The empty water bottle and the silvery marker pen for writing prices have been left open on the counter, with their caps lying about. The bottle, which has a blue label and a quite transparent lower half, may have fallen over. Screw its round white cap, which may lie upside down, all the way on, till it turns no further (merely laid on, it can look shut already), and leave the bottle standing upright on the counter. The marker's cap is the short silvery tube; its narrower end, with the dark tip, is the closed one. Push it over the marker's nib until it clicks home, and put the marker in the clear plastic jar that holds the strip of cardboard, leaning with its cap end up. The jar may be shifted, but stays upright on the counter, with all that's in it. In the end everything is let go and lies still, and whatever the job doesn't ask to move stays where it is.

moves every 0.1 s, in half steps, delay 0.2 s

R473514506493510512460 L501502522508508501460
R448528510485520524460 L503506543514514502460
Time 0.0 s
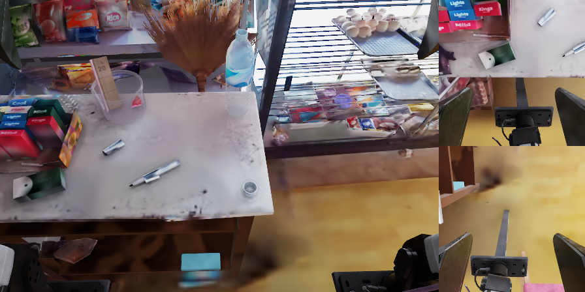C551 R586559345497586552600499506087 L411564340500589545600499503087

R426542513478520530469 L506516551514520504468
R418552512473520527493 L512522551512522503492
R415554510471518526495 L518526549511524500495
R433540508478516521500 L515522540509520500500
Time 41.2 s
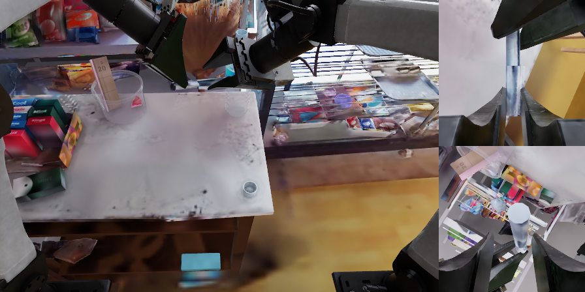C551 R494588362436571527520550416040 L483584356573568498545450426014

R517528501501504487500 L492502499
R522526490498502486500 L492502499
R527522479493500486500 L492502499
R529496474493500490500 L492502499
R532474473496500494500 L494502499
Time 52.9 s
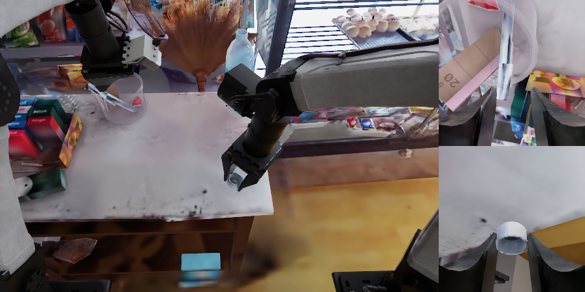C551 R507628325481598505577518439031 L435604379508598520508519402050

R434436521513496565490 L580498424482492437500
R434432521515496566490 L580502433483490435500
R436426522515494566490 L581498450488488433500
R435420524517494566490 L580492463491484431500
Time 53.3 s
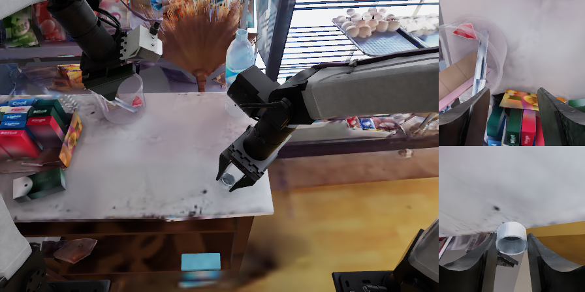C551 R502627326463593505573532439031 L443601368529595516512512402050

R437414525517494566490 L577488475496484430500
R441410524518494567490 L578484482496484430500
R444406523518492567490 L578482491498484431500
R448400523518492567490 L578480497498486429500
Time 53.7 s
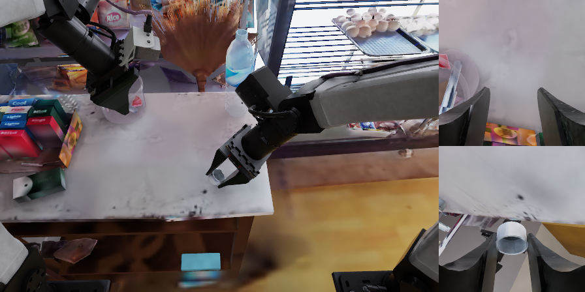C551 R496623327442581505564549442031 L453602359554583515523503403050

R451396522520490568490 L573478504501486428500
R454394519522488569490 L570474509503488429500
R460394517522486569490 L567468512506490428500
R464392517523486567490 L566462514506494426500
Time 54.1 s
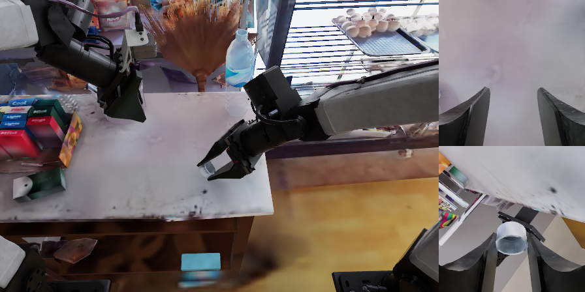C551 R491618329425566506553564445031 L461604356573565520531494405050

R469396515523484567490 L561460510507498429500
R475402513522482564490 L557458505509502430500
R481410509523480562490 L547460492507506435500
R486410507525480561490 L541460481507510440500
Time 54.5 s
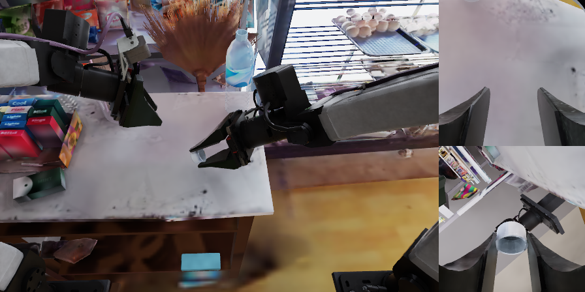C551 R487610332411546505538579451031 L469605355587542525534485407050

R492410503527478562490 L534458471509512445500
R497412501530478561490 L528458462511514450500
R502422501531476559490 L523462458510514458500
R506432501531476558490 L518468453507512464500
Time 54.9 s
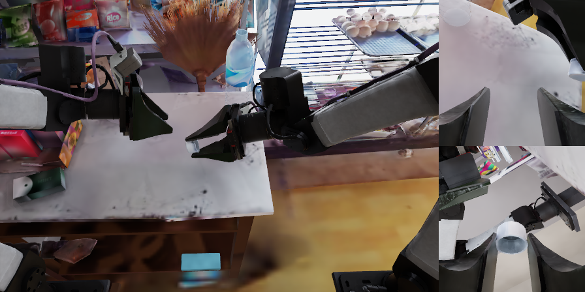C551 R484605334403525501522588457031 L474606350595520526530475408050

R508456501525480548490 L522486455501512474500
R509466504522484538490 L524506456493512482500
R507466505523486532490 L524516465490512489500
R506456507525490528490 L520518469491510491500
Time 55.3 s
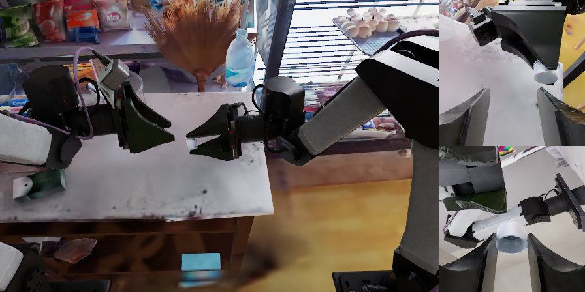C551 R484607336401511496511591460031 L475604344596508525527472408050

R504460506522492525490 L517514481493510495500
R505466502518494519490 L515510487495508496500
R505472504515494515490 L515508491496508498500
R507472505513496515490 L514510493495508498500
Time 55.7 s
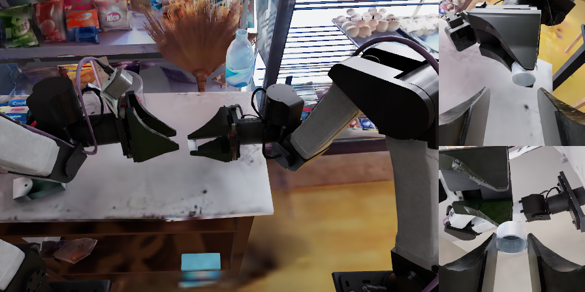C551 R484609337400504493506592462031 L478605340597505522523469408050

R506474507514496513490 L513514495494508499500
R507476505514496513490 L513514495494508499500
R505476504514496513490 L513512495494508499500
R505472504514496513490 L510512498496506500500
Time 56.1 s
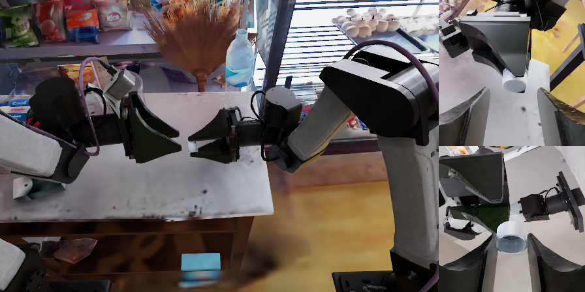C551 R484611338400504493506592461031 L479605339598504521521469407050

R505468502514496513490 L509512500496506500500
R505462502516496514490 L506512501496504500500
R504462502516496514490 L506512501494506499500
R504462502516498514490 L506512501494506499500
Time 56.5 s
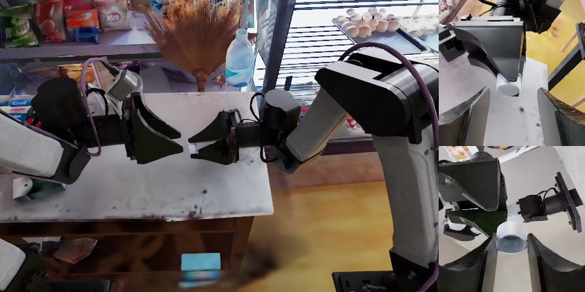C551 R484613338400504492506591460031 L480605339598504520520469407050

R506464501514498513490 L505508502
R504468500513498510490 L505498502
R504474500511498509490 L504492502
R501478498510498507490 L503494499
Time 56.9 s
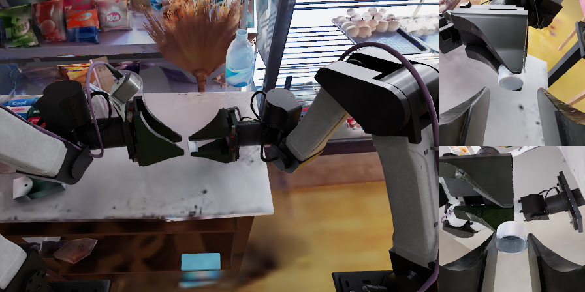C551 R484611339400501492504592462031 L480608339598506519520465408050

R501484498507500505490
R500490500
R500492500
R500496500
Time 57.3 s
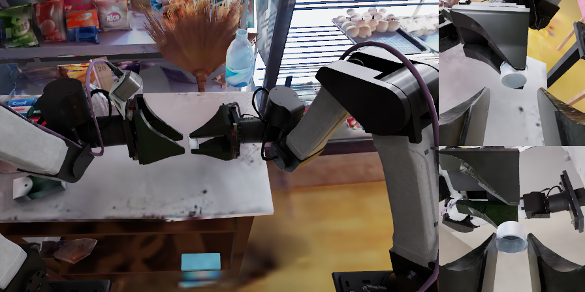C551 R484609339400499491502594465031 L481607339598505518518466408050

hold
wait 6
L503502508500494500500
L507502514502490501500
L518502514501490503500
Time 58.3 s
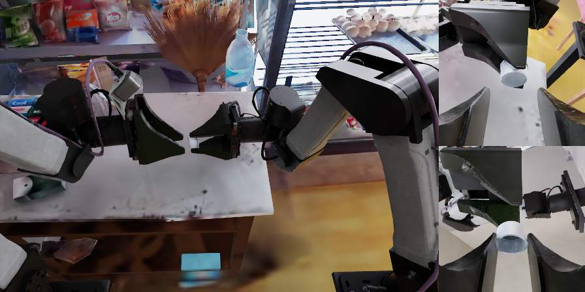C551 R485608339400498491501594466031 L481607339598505517518466408050

L520502513501490503500
L520502513499490502500
L516504514499492502500
L513504515499492502500
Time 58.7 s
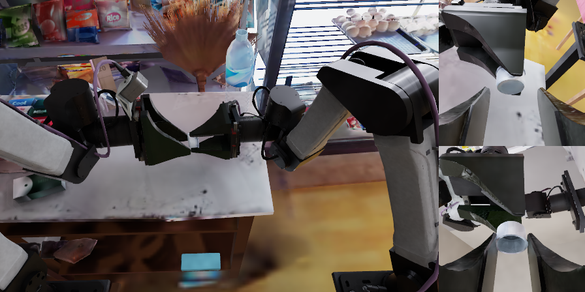C551 R485608339400498491501594466031 L485607338598505517517467407050

L513504515499492502500
L510504513498492499500
L509504510497494501500
L509504510
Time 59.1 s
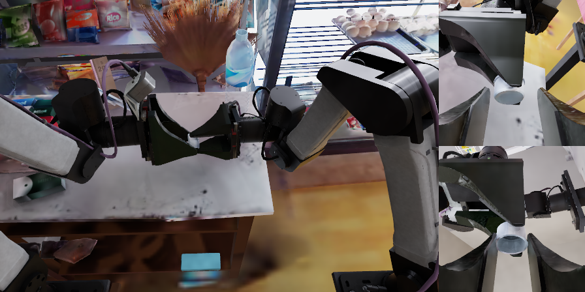C551 R485608338400498491501594466031 L487607338599505516517467407050

L506498511
L501500512500494500500
L497502512500492500500
L497502512500492500500
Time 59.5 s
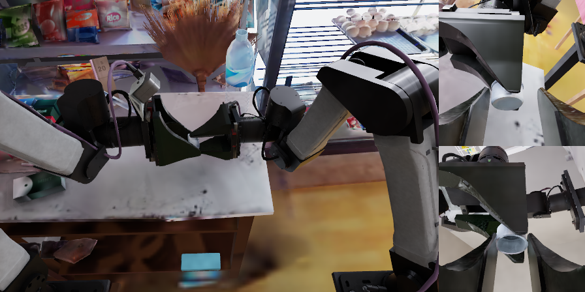C551 R485608338400498491501594466031 L489607338599505515516467407050

L497500512500492500500
L497500512500492500500
L498502510500494500500
L498502505
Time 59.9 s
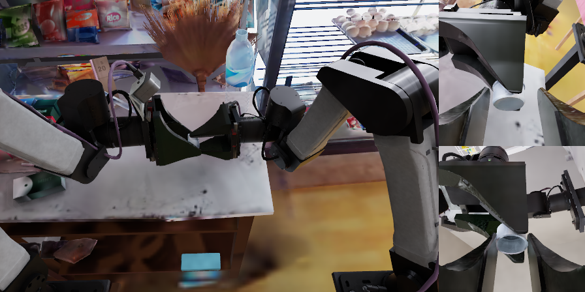C551 R485608338400498491501594466031 L489608339599505516517466407050

L498502504
hold
hold
hold
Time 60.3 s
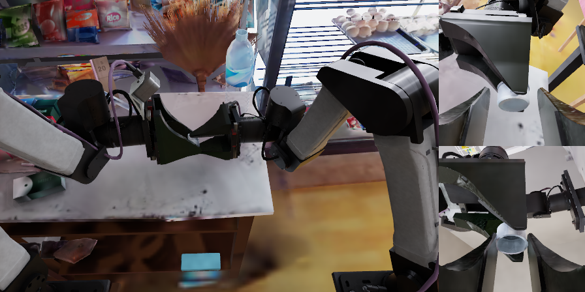C551 R485608338400498491501594466031 L489608340598505518519467408050

hold
L497502497499500502494
L493504495499500502494
L493504495499500502490
L495504496499502502493
L496504494499502502495
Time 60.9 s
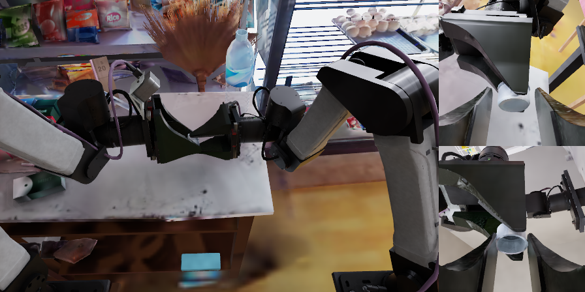C551 R485608338400498491501594466031 L489608340598505519519467408042

L495504496
L495504496
L495504496
L495504496499500502462
L495502496500500500462
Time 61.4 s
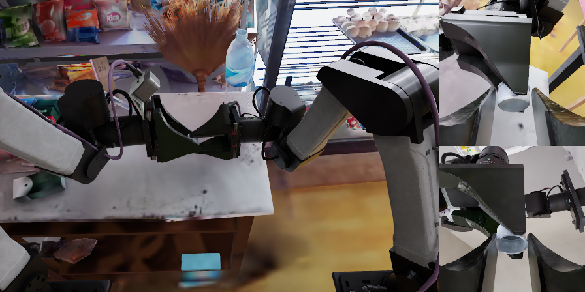C551 R485608338400498491501594466031 L488608340598505519519467408038

L497502497500500500469
L497502497500500500469
L496502498500500500469
L496502498
L496502498
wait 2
L498500499500500500514
L498500499500500500505
hold
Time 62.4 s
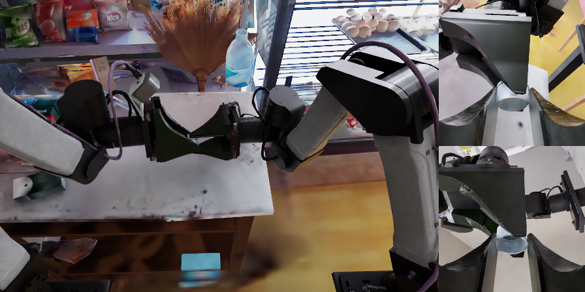C551 R484608338400499491502594465031 L488608339598505518519466408031

L505496498
L507494499
L507494499
L507494499
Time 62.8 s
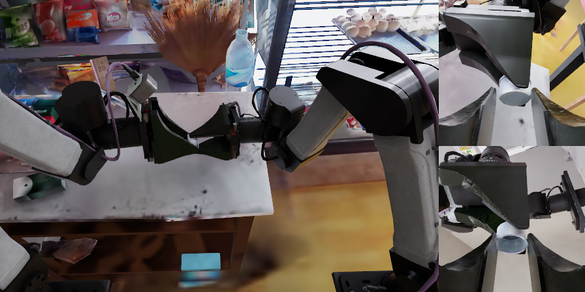C551 R484608339400499492502594465031 L487609340598506519520466408036

L504494500
L502494501
L502494501
L502494501
L502494501
L502494501
L502496501
L502496501
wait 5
L500500500500500500464
L500500500500500500464
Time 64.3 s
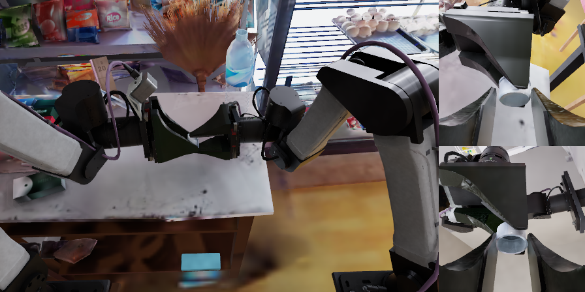C551 R484608339400498492501594466031 L487608340598506519520467408036

L499500502500498500469
L499500502500498500469
L499500502500498500469
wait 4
R500500500500498500520
R500500500500498500520
R500500500500498500518
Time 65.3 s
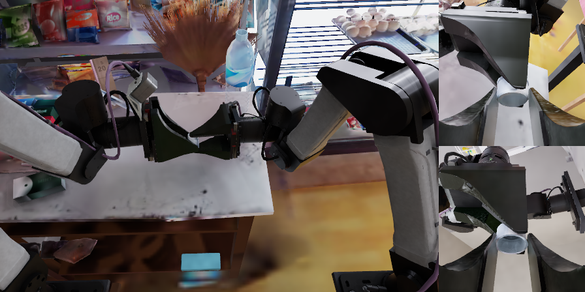C551 R485608339400498492501594466031 L487608339598505518519466408031

hold
hold
hold
hold
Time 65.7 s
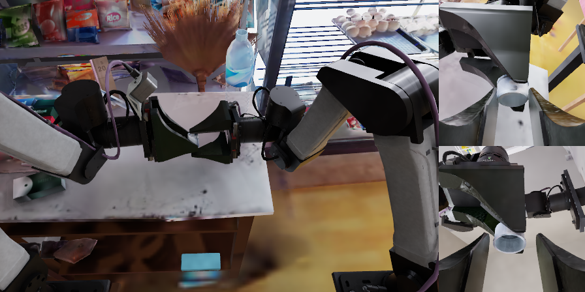C551 R485608338400498491501594466050 L487608339598505518519467408031

R513502499508498501500
R530504496514494502500
R552504506523502502537
R569506511530510500537
R566500503538514499523 L501510507484494502490
R555492494546512500500 L504516515468490503490
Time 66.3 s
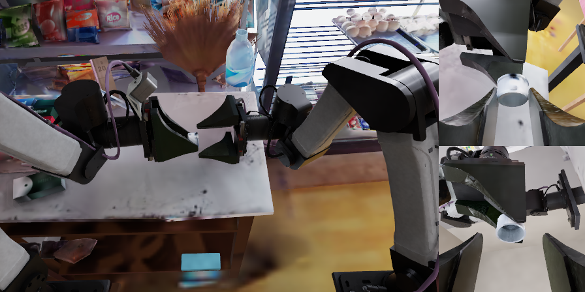C551 R491609341400499493501596471087 L487608339598505518519467408031

R541492485548510499500 L510518526454486506490
R537498486546510499500 L515512540445482506490
R535506491545512496500 L521506546440480506490
R533508495545514496500 L523506547438478507490
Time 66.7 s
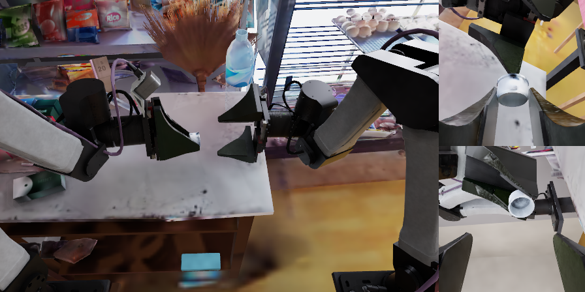C551 R500606341400499500499600493087 L489609342597510522524454414031

R531508499545514496500 L525504546436476507490
R530512502542514494500 L525504546435476508490
R528514506543514493500 L524502544435474508490
R527514508543514493500 L523502541434474510490
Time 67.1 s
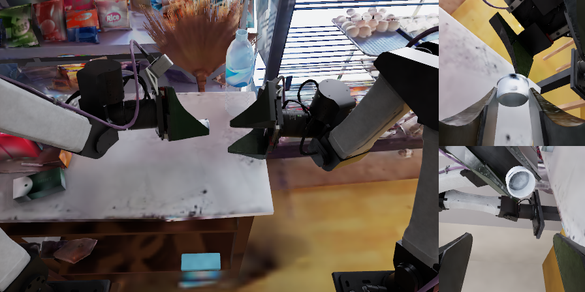C551 R505605341400499505499599515087 L493606350594518528532435431031

R526516511543516493500 L523504536432472510490
R524520515539516491500 L522504534432470511490
R522520519539518491500 L522504529433470512490
R522518525540518489500 L521506527433470512490
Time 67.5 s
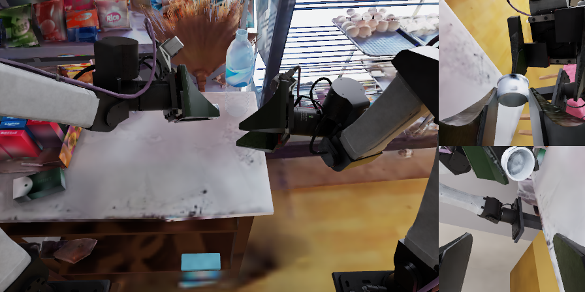C551 R509605342401498510502593538087 L498601356590528533541422454031

R520518529540518489500 L519506521433468514490
R520520533540520489500 L516508518433466514490
R520522535538520488500 L512508512434464517490
R520522539538520488500 L510506511435464517490
